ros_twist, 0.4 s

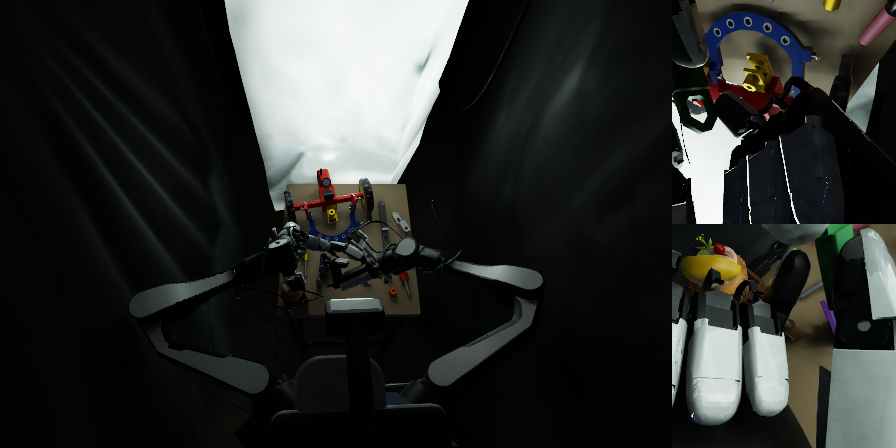R 378 54 147, 68 45 -58, 70 -63 34, 20, tips 49 92 60, 51 46 65, 27 74 -2, 39 71 -18, 48 69 -36. L 392 73 164, 45 -80 -40, 54 60 -59, 19, tips 33 -101 64, 36 -45 71, 25 -74 9, 40 -72 -4, 57 -69 -15. Camera -100 38 1163, 49 -1 -87, 1 -100 1

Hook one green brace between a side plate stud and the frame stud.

right_twist: {linear: {x: 0.012, y: -0.003, z: 0.003}, angular: {x: 0.00, y: -0.02, z: -0.02}}
right_gripper: {position: 0.000}
right_thumb: {thumb_x: -0.001, thumb_y: -0.013, thumb_z: -0.004}
right_index: {index_x: 0.000, index_y: 0.009, index_z: -0.004}
right_middle: {middle_x: 0.000, middle_y: 0.000, middle_z: 0.000}
right_ring: {ring_x: 0.000, ring_y: 0.000, ring_z: 0.000}
right_little: {little_x: 0.000, little_y: 0.000, little_z: 0.000}
left_twist: {linear: {x: -0.002, y: 0.003, z: -0.002}, angular: {x: 0.01, y: 0.01, z: 0.01}}
left_gripper: {position: 0.000}
left_thumb: {thumb_x: 0.000, thumb_y: 0.000, thumb_z: 0.000}
left_index: {index_x: 0.000, index_y: 0.000, index_z: 0.000}
left_middle: {middle_x: 0.000, middle_y: 0.000, middle_z: 0.000}
left_ring: {ring_x: 0.000, ring_y: 0.000, ring_z: 0.000}
left_little: {little_x: 0.000, little_y: 0.000, little_z: 0.000}
